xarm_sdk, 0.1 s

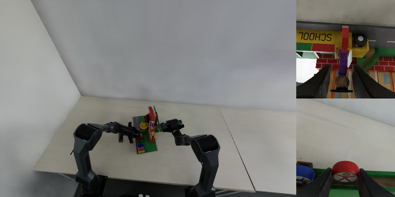R 439 -167 83, 85 16 -50, 27 -95 16, 33. L 327 85 57, 19 -68 -71, 96 27 0, 29. Camera -93 -7 906, 69 4 -72, 10 -99 3
right.set_servo_cartesian([439.0, -167.0, 83.2, 162.5, -58.3, 31.1])
right.set_gripper_position(280)
left.set_servo_cartesian([326.9, 85.4, 57.3, 180.0, 45.1, 105.6])
left.set_gripper_position(247)

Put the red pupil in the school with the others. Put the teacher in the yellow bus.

right.set_servo_cartesian([439.8, -167.0, 81.2, 162.7, -58.4, 31.2])
right.set_gripper_position(0)
left.set_servo_cartesian([327.0, 85.4, 57.3, 179.9, 45.1, 105.6])
left.set_gripper_position(254)
